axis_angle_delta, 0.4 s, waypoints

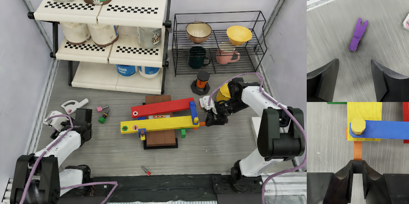R 245 -210 80, -4 71 -71, 100 7 1, 14. L 213 400 46, 34 74 -58, 92 -40 2, 57. Camera -193 21 953, 53 0 -85, -2 -100 -1

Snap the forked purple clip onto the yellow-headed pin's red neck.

right position: 0.0 0.0 0.0; gripper: 0.1
left position: 0.6 2.2 -2.1; rotation: 0.75 -0.46 -0.47 0.8; gripper: 5.1
